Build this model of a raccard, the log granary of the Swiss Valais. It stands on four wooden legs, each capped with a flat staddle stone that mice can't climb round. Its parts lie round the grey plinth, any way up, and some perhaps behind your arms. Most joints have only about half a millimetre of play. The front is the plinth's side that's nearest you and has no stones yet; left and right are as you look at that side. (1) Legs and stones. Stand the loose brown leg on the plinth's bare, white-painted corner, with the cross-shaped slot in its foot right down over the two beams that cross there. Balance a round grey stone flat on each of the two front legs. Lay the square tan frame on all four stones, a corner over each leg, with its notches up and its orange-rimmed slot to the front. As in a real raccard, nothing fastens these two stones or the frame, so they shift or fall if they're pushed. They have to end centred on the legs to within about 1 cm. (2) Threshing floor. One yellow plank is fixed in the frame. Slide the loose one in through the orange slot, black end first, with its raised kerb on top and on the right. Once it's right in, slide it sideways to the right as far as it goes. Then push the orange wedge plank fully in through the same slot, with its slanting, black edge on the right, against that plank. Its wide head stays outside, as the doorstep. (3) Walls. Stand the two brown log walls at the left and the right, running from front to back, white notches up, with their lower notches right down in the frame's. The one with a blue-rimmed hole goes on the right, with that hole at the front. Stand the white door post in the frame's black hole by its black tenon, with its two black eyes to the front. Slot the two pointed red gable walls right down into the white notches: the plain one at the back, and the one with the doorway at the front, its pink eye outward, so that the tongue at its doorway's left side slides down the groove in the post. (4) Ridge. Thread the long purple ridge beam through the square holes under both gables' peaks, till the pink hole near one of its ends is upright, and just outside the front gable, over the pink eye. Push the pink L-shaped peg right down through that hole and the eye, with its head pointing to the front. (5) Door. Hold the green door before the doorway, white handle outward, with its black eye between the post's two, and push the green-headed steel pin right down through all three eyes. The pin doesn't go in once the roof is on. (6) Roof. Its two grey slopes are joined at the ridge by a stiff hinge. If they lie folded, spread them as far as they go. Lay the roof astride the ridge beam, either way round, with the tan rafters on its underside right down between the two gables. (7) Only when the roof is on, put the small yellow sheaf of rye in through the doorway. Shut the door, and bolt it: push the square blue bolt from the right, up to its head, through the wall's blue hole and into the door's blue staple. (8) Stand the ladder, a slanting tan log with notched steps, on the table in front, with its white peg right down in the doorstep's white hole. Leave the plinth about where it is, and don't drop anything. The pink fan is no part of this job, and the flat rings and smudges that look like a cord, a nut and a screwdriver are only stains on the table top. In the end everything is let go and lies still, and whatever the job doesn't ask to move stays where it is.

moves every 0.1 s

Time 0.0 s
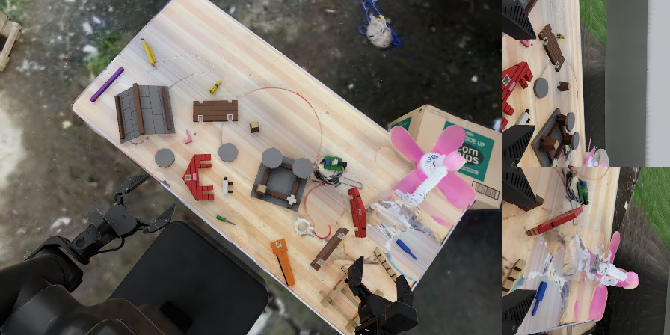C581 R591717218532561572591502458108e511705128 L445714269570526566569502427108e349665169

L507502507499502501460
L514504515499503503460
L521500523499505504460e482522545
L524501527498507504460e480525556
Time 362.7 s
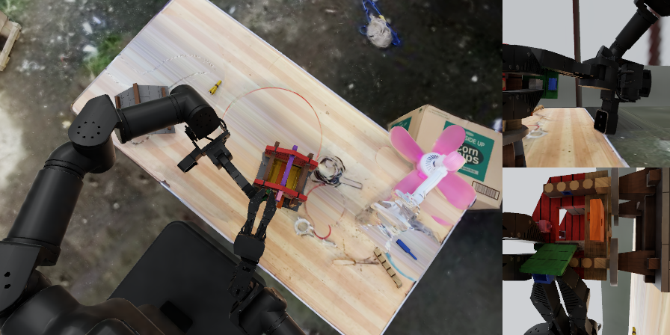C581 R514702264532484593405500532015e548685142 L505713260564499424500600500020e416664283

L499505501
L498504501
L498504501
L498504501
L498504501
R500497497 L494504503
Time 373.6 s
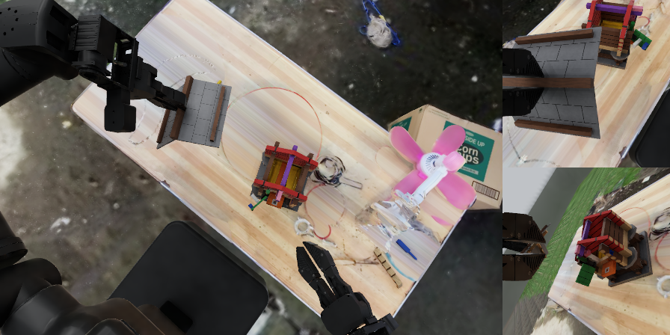C581 R531673231456544578436546438015e554628096 L462673312539592505408538508013e367630281

L528492487501503498490
L534491482501505497490
L521493490501503498490
L520494489502503499490
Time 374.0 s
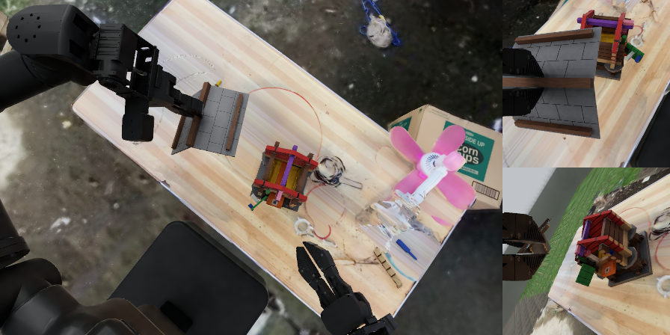C581 R531673231456544578436546438015e554628096 L472672307541591504409540512013e373628283

L527494486503503500490
L534493481503505500490
L533494482504504502490
L532495483505503504490
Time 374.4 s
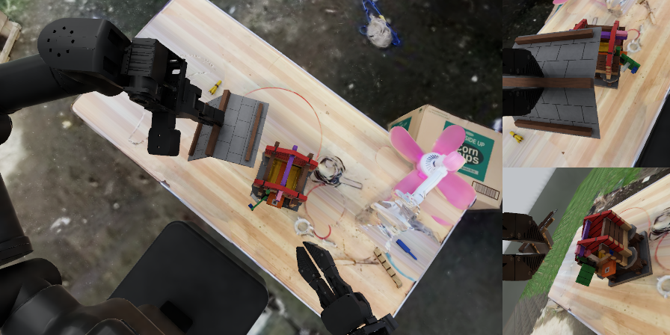C581 R531673231456544578436546438015e554628096 L485671300538592506409536518013e383625286

L527496483505503504490
L526497484505503505490
L528497483506503507490
L524497486506503506490e533482499
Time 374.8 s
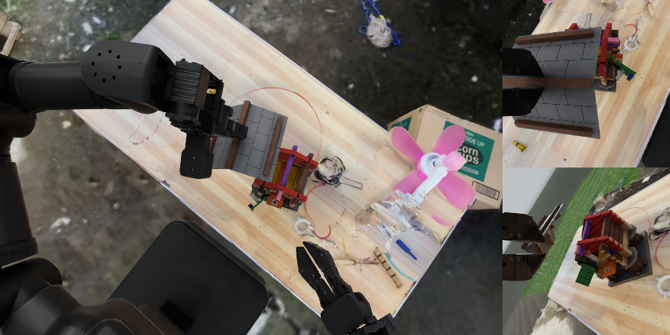C581 R531673231456544578436546438015e554628096 L497671293530595511407527524013e397621288

L523497487506502507490e535481496
L527498487506501509490
L523498486505502507490
L522499488505501506490
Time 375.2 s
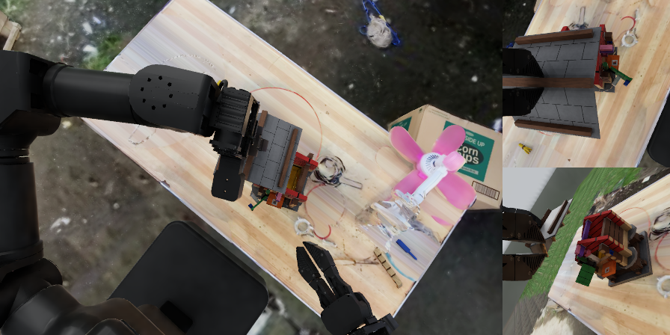C581 R531673231456544578436546438015e554628096 L506672288519596518405514528013e413615286

L526500487505501507490
L525500486504502506490e537484485
L523505489503501504490e532486485
L526507490504501504490
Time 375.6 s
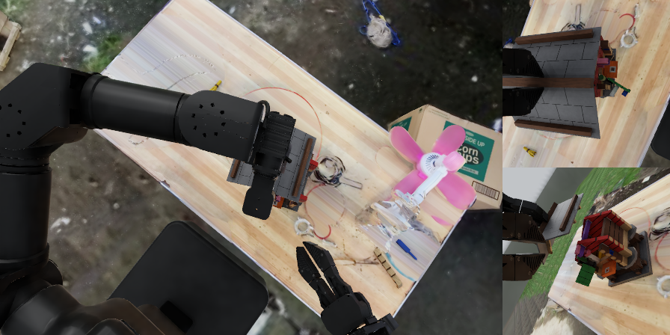C581 R531673231456544578436546438015e554628096 L517674282512597522405505531013e428611281

L526509487503502504490
L519515490501502503490
L513518495
L510518496501501501490e512502494
